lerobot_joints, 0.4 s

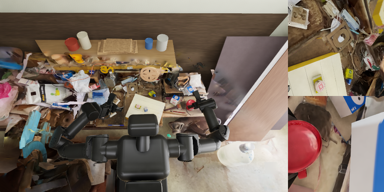R joints -19 -60 23 -83 -34 54 32, 469 -484 17, 39 16 -91, 39 -92 0, 82. L joints -10 65 -15 -134 82 57 21, 413 193 173, 58 -40 -70, -57 -82 0, 106. Camera -149 12 1321, 49 -3 -87, -2 -100 2
{"right_j1.pos": -18.8, "right_j2.pos": -59.9, "right_j3.pos": 22.9, "right_j4.pos": -82.9, "right_j5.pos": -33.6, "right_j6.pos": 54.4, "right_j7.pos": 31.7, "right_grip.pos": 77, "left_j1.pos": -9.8, "left_j2.pos": 64.6, "left_j3.pos": -15.0, "left_j4.pos": -134.2, "left_j5.pos": 82.2, "left_j6.pos": 56.9, "left_j7.pos": 21.3, "left_grip.pos": 99}

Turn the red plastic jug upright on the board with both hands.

{"right_j1.pos": -18.2, "right_j2.pos": -61.0, "right_j3.pos": 21.9, "right_j4.pos": -84.7, "right_j5.pos": -34.6, "right_j6.pos": 55.7, "right_j7.pos": 31.6, "right_grip.pos": 66, "left_j1.pos": -9.8, "left_j2.pos": 64.6, "left_j3.pos": -15.0, "left_j4.pos": -134.2, "left_j5.pos": 82.2, "left_j6.pos": 56.9, "left_j7.pos": 21.3, "left_grip.pos": 100}
